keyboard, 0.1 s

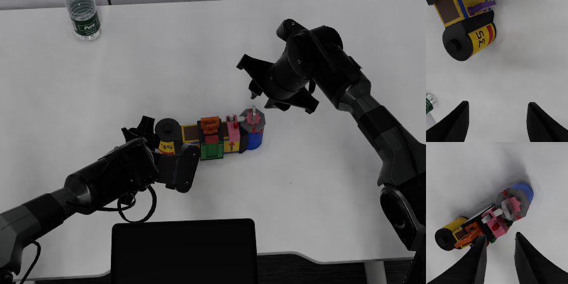R 88 952 563, -26 94 23, 84 34 -42, 23. L -126 993 465, -8 87 48, -27 45 -85, 46. Camera 1144, 0 89 45, 100 0 0

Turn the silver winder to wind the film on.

R> a1 f3 w2 i1 q3 l3 x2 L> a7 r1 s2 q3 l2 z5
